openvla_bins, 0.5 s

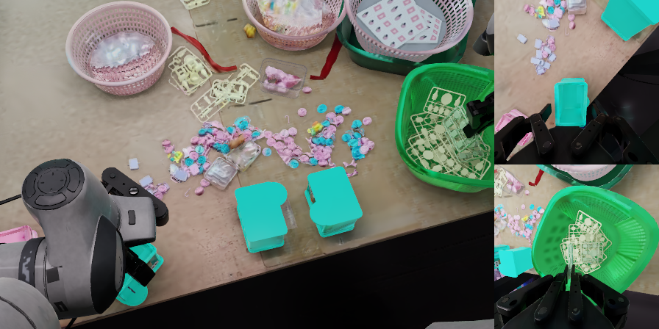R 419 -66 941, -23 48 85, 93 -14 33, 9. L -217 168 884, 0 42 91, 80 54 -25, 88. Camera 955, 0 -43 -90

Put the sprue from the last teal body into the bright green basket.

128 137 147 128 128 128 0 128 129 129 128 128 128 255
